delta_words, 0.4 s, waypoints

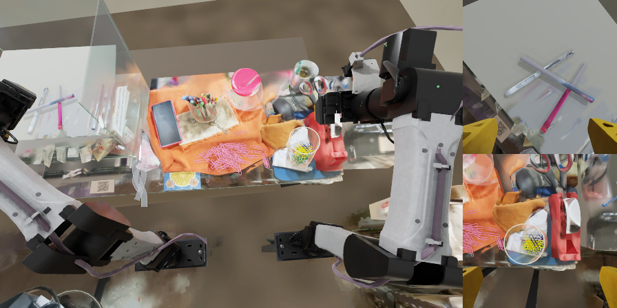R 257 482 307, -4 89 46, 100 0 8, 94. L -479 447 282, -35 75 55, 57 -30 77, 71. Camera 798, -1 93 38, 100 1 0

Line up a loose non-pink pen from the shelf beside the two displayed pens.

R right 0 L left 4 down 7 away 27 tipaway 4 ccw 31 tipright 10 close 1
